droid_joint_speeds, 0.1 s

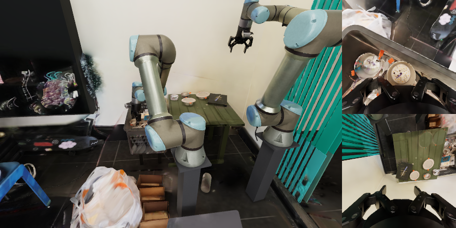R joints 80 -106 97 -99 -94 10, 460 -231 420, 30 -11 -95, 34 94 0, 88. L joints 96 -49 104 -142 -81 79, 567 508 -96, -6 16 -98, 95 30 -1, 83. Camera -581 531 603, 84 -23 -49, -26 -96 0

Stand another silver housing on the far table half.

[0.00, 0.00, 0.00, 0.00, 0.00, 0.00, 0.00, 0.00, 0.01, 0.00, 0.00, 0.00, 0.00, 0.52]
